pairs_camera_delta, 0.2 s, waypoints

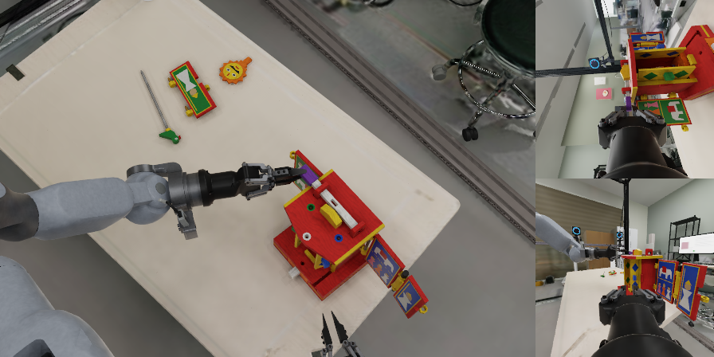R 111 254 1218, -24 -84 49, 97 -22 10, 16. L 63 -9 1244, 99 -15 7, 0 41 91, 14. Camera 1335, 0 -42 -91

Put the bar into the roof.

R: grip=-1 | L: position x=+6 y=+6 z=-3 rotation rx=-0.1 ry=+0.2 rz=+0.3 grip=-14
